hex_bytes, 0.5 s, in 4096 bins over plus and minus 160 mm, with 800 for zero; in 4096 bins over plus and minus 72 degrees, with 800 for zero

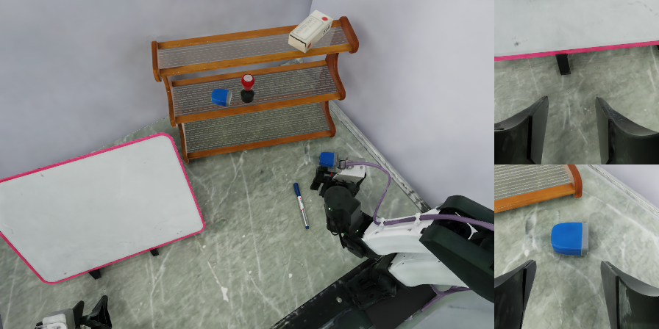R 244 710 307, 16 22 96, 99 0 -16, 66. L -367 709 -33, -22 31 92, 97 0 23, 45. Camera 767, 0 91 42, 100 0 0

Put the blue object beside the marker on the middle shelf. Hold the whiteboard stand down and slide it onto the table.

76B8189C07DC8137FF18577776DADB8D371F7B08C9
